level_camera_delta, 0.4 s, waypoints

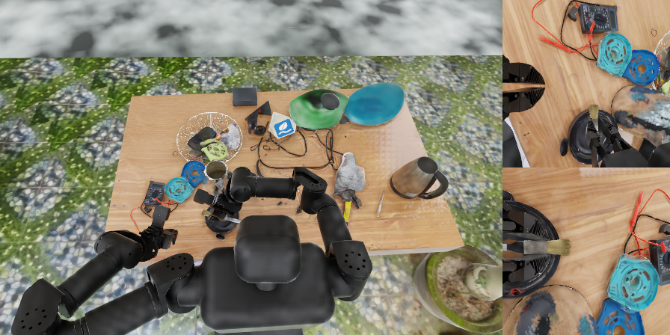R -164 1211 417, -38 92 10, 27 1 96, 23. L -308 1130 308, 12 90 41, 96 0 -29, 4. Camera 1253, 1 88 48, 100 -1 0

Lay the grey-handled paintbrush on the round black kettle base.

R501502502500500499515 L501500500500500500499
